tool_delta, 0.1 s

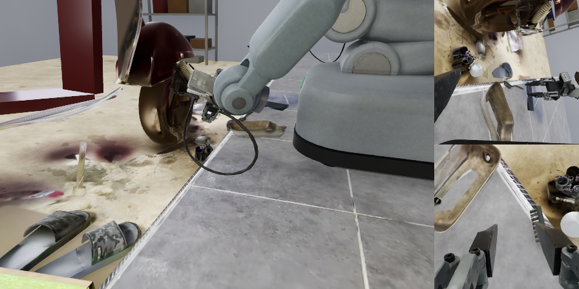R 135 324 1236, -30 81 -50, -68 19 71, 40. L -20 216 869, -20 28 94, 30 -89 34, 101. Camera 578, 0 39 92, 100 -1 0

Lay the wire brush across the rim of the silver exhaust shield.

R487524485501495484501 L500500500500500500501
